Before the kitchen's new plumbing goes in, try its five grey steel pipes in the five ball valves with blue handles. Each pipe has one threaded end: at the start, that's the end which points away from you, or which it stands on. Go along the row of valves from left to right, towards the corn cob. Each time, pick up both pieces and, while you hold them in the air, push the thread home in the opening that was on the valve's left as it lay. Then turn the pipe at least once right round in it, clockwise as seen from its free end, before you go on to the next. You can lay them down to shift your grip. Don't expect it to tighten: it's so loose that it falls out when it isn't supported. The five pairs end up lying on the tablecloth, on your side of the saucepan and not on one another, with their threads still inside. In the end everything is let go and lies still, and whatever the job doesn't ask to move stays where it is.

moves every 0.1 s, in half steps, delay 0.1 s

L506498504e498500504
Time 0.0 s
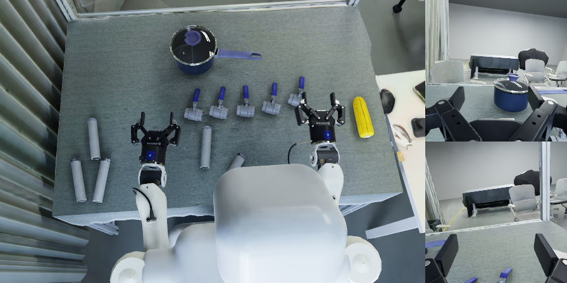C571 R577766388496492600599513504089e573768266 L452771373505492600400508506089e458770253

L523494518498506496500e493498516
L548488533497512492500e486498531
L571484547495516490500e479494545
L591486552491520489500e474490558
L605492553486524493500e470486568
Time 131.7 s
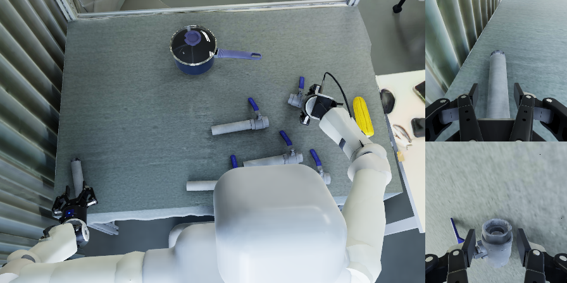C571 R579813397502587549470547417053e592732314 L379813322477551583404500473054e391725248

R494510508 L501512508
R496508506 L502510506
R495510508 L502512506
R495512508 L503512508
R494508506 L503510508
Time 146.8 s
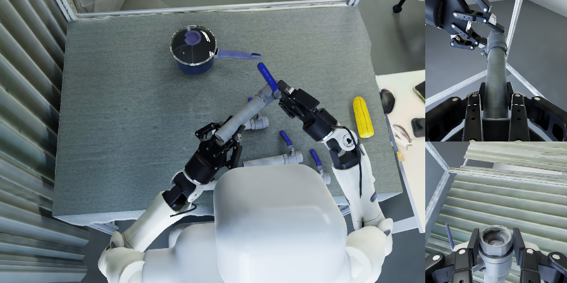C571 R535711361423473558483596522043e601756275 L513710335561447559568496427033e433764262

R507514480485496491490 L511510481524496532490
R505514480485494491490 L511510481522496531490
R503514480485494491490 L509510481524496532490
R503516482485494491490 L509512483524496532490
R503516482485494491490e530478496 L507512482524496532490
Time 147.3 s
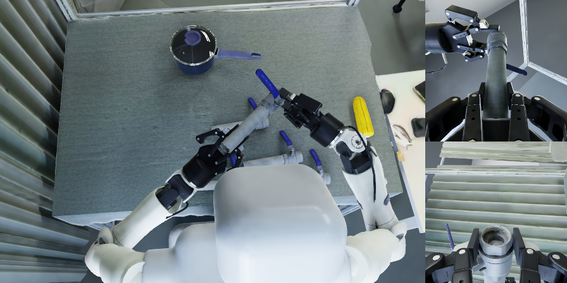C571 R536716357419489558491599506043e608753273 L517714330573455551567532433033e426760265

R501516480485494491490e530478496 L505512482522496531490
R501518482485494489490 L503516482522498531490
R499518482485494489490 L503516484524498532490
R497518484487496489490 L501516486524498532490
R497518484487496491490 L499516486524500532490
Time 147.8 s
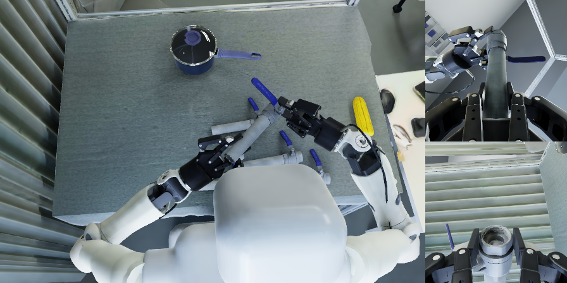C571 R537722353417505555500600491043e613748273 L518719325584468544554563444033e418754267

R493520484487496491490 L495516488524502532490
R493520486487496489490 L493518490524502532490
R491520485487496489490e521476509 L491518489524502532490
R489520487489496491490e525472510 L489520491524502530490
R487522487489498489490 L486522493524504530490
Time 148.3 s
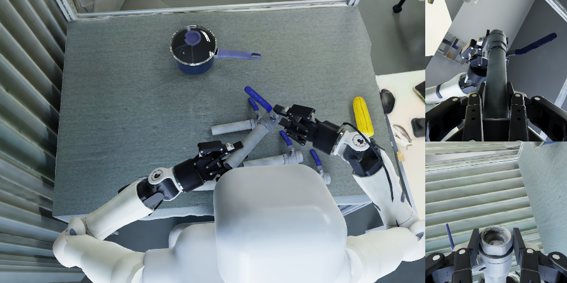C571 R535729350416520551510597478043e617745275 L516725322592485537530586459033e409746270

R485524489489498489490 L484522493526504530490
R483522489491498489490e515478517 L480522495526506530490
R481524491489500489490e517472521 L480524497526506530490
R481524491491500489490 L478526499526506528490
R478524493491500489490 L474526500526508528490
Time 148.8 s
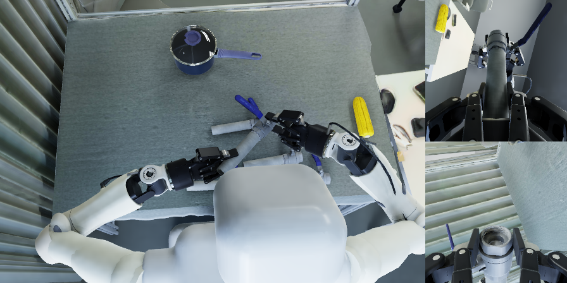C571 R531736348420534549520593468043e619740279 L511733320595503530503598480033e402738271

R474528494489502489490e498488528 L472528502526508528490
R474526496491502491490e502480532 L470528504528508526490
R474528494493502490490 L468530504528510526490
R472530498491502489490 L465530508528510526490
R468528498491504489490e482498535 L463530510529510524490
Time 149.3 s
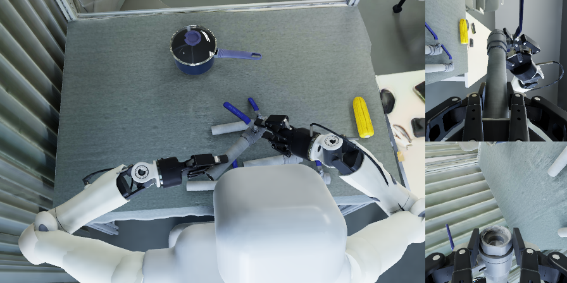C571 R525745346425547547529587459043e616740285 L503742321595521524477597506033e397730270

R468530500491506489490e486490537 L463532510529510524490
R468530500493504490490 L461534510531510522490
R466532500493504492490 L461534510531510522490
R464534500491506491490 L459536509529510522490
R464536502491506489490e473492540 L459536511531510522490
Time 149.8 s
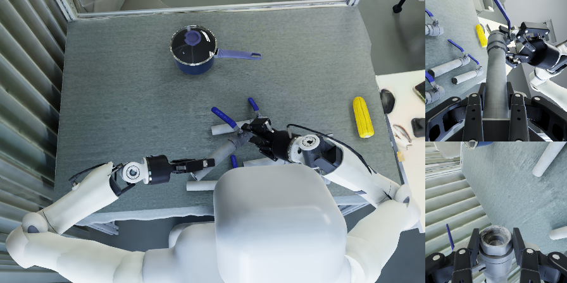C571 R517754346434558547534580450043e609742293 L493752323591535522459584534033e393724268

R462536502491506489490e477482545 L459538513531510520490
R464536502493506490490 L459538511531512520490
R462538502493506492490 L459542511531512520490
R462540502491506491490e462496534 L459544509531512518490
R462540502491506491490e465488540 L459544509531510518490
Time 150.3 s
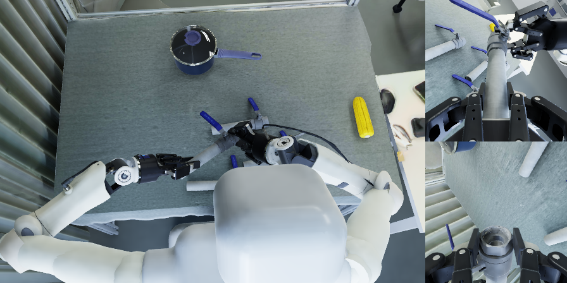C571 R508765347443568547537572442043e599743301 L482763327585546525449561561033e391722266

R464538502493506490490 L459544509531510518490
R462540502491508491490 L459546509531510516490
R462542502491508491490e454500525 L461548510533510516490
R464544502491508491490e458494527 L463550510533510516490
R466544504491506491490 L465550510531508516490
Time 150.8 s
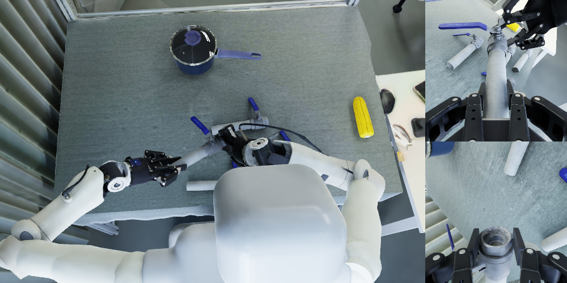C571 R500777348453576545539564433043e589743307 L471775330580551532449529581033e391722263

R468546502490506493490 L467552508531508516490
R470548500490506493490 L470554506533508516490
R472550500490506493490e459502511 L472556506533506514490
R474552500490506493490e459500511 L474558504531506514490
R478552503491504491490 L478558505531504514490
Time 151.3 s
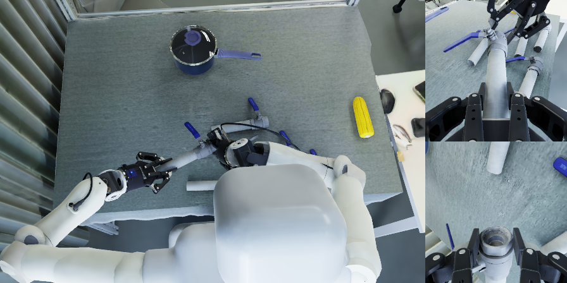C571 R493790348461583541539555426043e578745310 L463788333575551543453494588033e393727260

R480554503490504493490 L482560505533504516490
R484556501492504494490 L486562503533502516490
R486558499492502495490 L490562501533502514490
R490554499 L494560500529502514490
R496546500 L498550500525500512490
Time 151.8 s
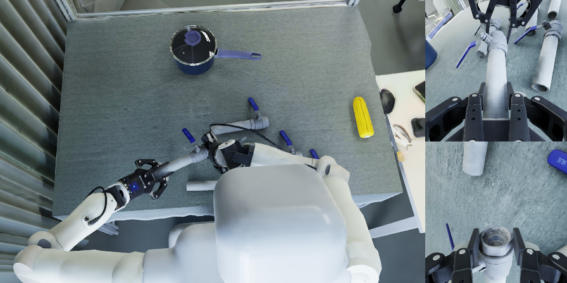C571 R490804349466587536540548422043e571747309 L459803335569545557459460582033e397735258

R498538498 L500540498519500509490
R498532498500502500490 L500534496512500505490
R496526500 L500528498506500502490
R498522500 L502524498504500502490
R498516500 L502518498
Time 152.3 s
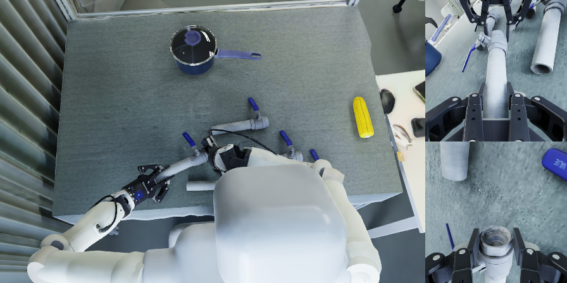C571 R490812349466587536539548422043e569748308 L459810335566542562462448576033e401741257

R498510500 L502512498
R498508500 L502510500
R498510500 L502512500
R496510500e494496506 L500512500
R496508500e494494506 L500510500
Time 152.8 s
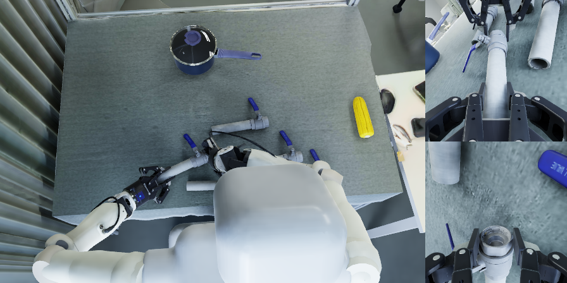C571 R490816348467587536539548421043e568749307 L459814335566542562462448577033e403743258

R498504502 L502508500
R498502502 L502504500
R496498502
R496498502
R496498502
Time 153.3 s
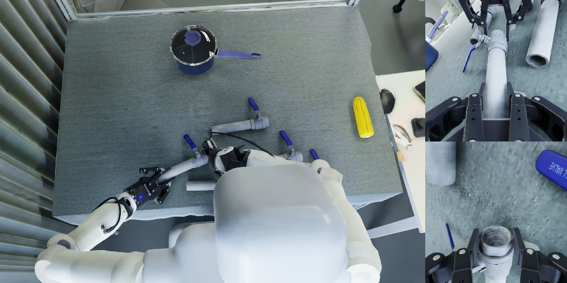C571 R490817348467587536539548421043e568748308 L459815335566542562462448576033e403744258

R496498502
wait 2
R498498500 L502498500500500500509
R500498500 L504498500
L506498502500500500514
L506498502500500500506
R502500500500500498514 L502502502500500500510
R504502500500500498510 L500502502500500500506
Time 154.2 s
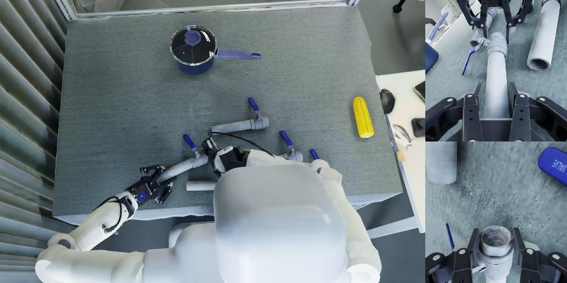C571 R490816348466587536539548421044e568748308 L461814335567541562462448576042e403743258

R510478493500500500508 L505480488500498502505
R523458481 L508456476
R527448480 L502446470498494500500
R525448480 L498442472498492500500
R531448486 L483444477498486502507
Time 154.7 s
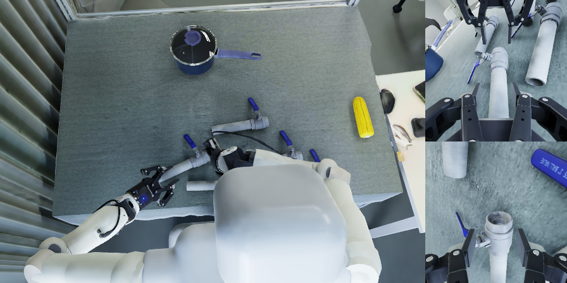C571 R493805344466587536539548421052e575747308 L463803331565541564459448575047e398737254

R537446492 L467444482498480502507
R546452501 L453454487498480502505
R552456503e551468515 L443460490498482502500
R560462506e555462516 L434468496498480502500
R563466510 L432472498498480504500
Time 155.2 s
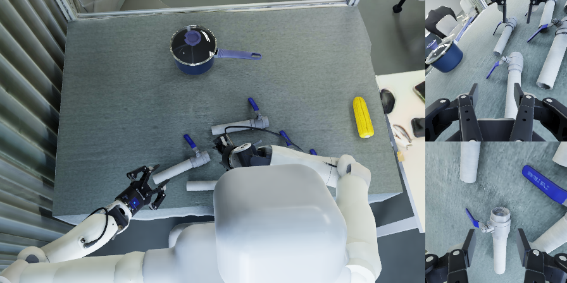C571 R503792343465587536539548421052e585742310 L452790329553542574447448567054e391726248

R542484509 L458488495498490504500
R538488508 L462492498500490502500
R540486505 L456490501500486500500
R544486509e536466506 L454490501500488502500
R528494506e523470512 L472494498498492502500
